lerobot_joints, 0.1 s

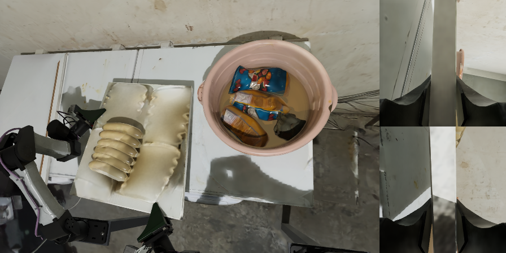R joints 97 142 72 60 59 -75, 101 115 133, 79 61 -9, 14 -4 99, 29. L joints 23 146 57 73 56 -82, 463 424 69, 82 -55 -16, 19 0 98, 28. Camera 147 -196 928, 28 26 -93, 8 -97 -24
{"right_j1.pos": 96.9, "right_j2.pos": 141.9, "right_j3.pos": 72.3, "right_j4.pos": 60.2, "right_j5.pos": 58.8, "right_j6.pos": -75.3, "right_grip.pos": 34, "left_j1.pos": 23.4, "left_j2.pos": 146.0, "left_j3.pos": 56.6, "left_j4.pos": 73.1, "left_j5.pos": 55.8, "left_j6.pos": -82.1, "left_grip.pos": 33}

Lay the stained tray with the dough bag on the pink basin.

{"right_j1.pos": 92.3, "right_j2.pos": 134.8, "right_j3.pos": 67.1, "right_j4.pos": 63.1, "right_j5.pos": 53.5, "right_j6.pos": -84.4, "right_grip.pos": 0, "left_j1.pos": 24.5, "left_j2.pos": 136.7, "left_j3.pos": 54.0, "left_j4.pos": 74.3, "left_j5.pos": 54.3, "left_j6.pos": -87.2, "left_grip.pos": 0}
